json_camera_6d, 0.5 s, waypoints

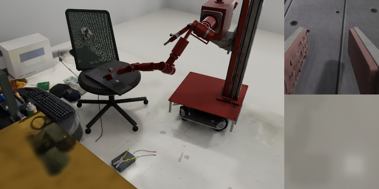R 260 -545 2621, -65 38 66, 47 -48 74, 94. L -291 -145 2006, -68 13 72, 60 -45 66, 31. Base. Head 27 50. Camera 1497, 0 -83 -56
{"right": {"position": [0.260, -0.545, 2.621], "rotation": [-0.593, -0.794, -0.135, 0.472, -0.479, 0.741], "gripper": 0.094}, "left": {"position": [-0.291, -0.145, 2.006], "rotation": [-0.414, -0.881, -0.230, 0.600, -0.454, 0.658], "gripper": 0.031}, "base": [0.000, 0.000, 0.000], "head": [0.470, 0.873]}

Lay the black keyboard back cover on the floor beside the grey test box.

{"right": {"position": [0.260, -0.541, 2.624], "rotation": [-0.591, -0.795, -0.136, 0.473, -0.478, 0.741], "gripper": 0.094}, "left": {"position": [-0.291, -0.141, 2.008], "rotation": [-0.415, -0.879, -0.236, 0.597, -0.459, 0.658], "gripper": 0.030}, "base": [0.000, 0.000, 0.001], "head": [0.470, 0.875]}
